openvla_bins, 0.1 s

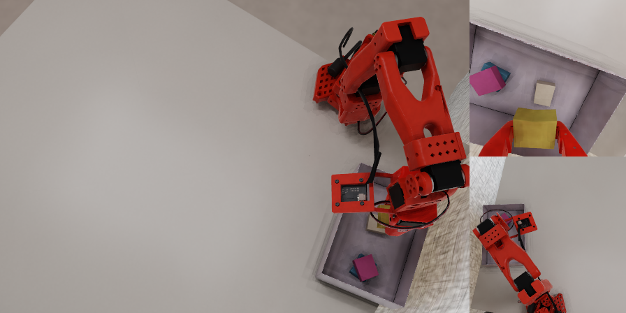R 202 77 692, -7 31 95, 10 -94 31, 28. Camera 766, 0 -31 -95

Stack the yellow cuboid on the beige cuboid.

126 130 134 126 129 130 38
